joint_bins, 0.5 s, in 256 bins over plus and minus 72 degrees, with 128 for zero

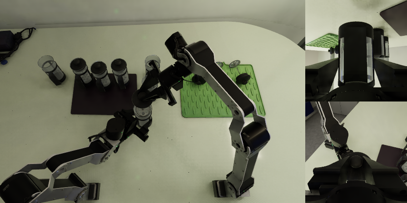R joints 29 113 112 -75 -59 106, 281 40 307, -31 81 -50, 93 36 0, 26. L joints -41 85 21 38 0 0, 283 46 118, 68 -60 -43, 66 75 0, 69. Camera -4 6 867, 42 0 -91, -2 -100 -1

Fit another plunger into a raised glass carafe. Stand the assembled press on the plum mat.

128 127 124 131 128 128 0 128 128 128 128 128 128 80
